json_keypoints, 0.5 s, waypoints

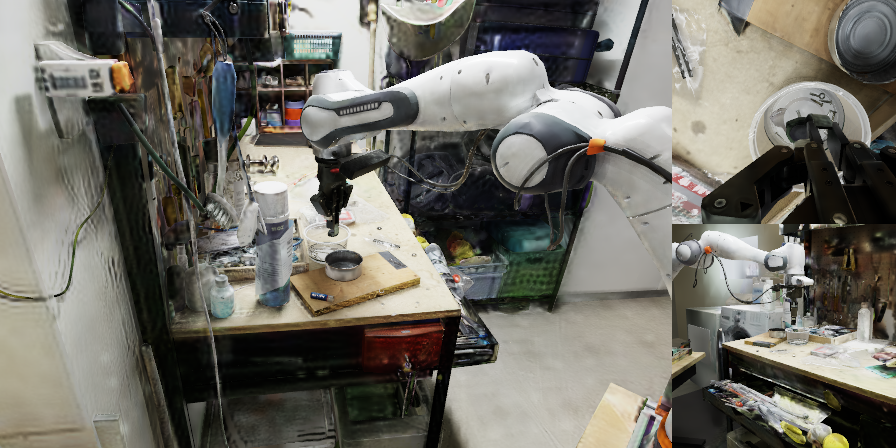R 750 -44 100, -1 0 -100, -11 99 1, 14. Camera 74 631 564, 63 -64 -44, -71 -70 1
{"arm": {"points": [751.9, -44.3, 219.8, 752.2, -60.5, 99.7, 748.4, -27.0, 99.9]}}

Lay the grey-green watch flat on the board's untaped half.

{"arm": {"points": [756.2, -47.4, 239.3, 756.2, -57.1, 119.2, 754.1, -37.3, 119.3]}}
